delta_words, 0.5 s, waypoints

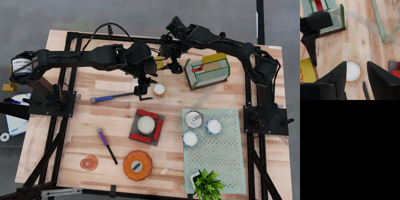R 57 901 410, -59 79 -16, 26 0 -96, 58. L 24 821 301, 67 74 -8, -9 -2 -100, 24. Camera 1005, 1 97 25, 100 -1 0

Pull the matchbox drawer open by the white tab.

R tipaway 0 close 12 L left 132 down 61 away 63 ccw 20 tipleft 2 close 1
